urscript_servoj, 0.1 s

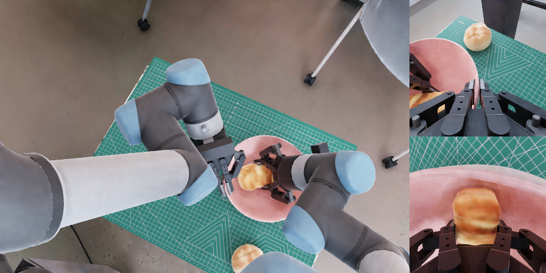R joints -188 -63 124 -145 -62 32, 491 -62 43, -3 49 -87, -67 -66 -35, 46. L joints -208 -64 120 -138 -131 116, 411 -1 91, -40 -53 -75, -67 73 -16, 6. Camera 224 -47 951, 30 16 -94, 47 -88 0
servoj([-3.2740, -1.1066, 2.1601, -2.5232, -1.0736, 0.5625]) # right
rq_move(116) # right
servoj([-3.6256, -1.1174, 2.0879, -2.4027, -2.2897, 2.0202]) # left
rq_move(236) # left

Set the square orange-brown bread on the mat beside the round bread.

servoj([-3.2949, -1.1587, 2.1525, -2.4501, -1.0806, 0.5395]) # right
rq_move(236) # right
rq_move(255) # left
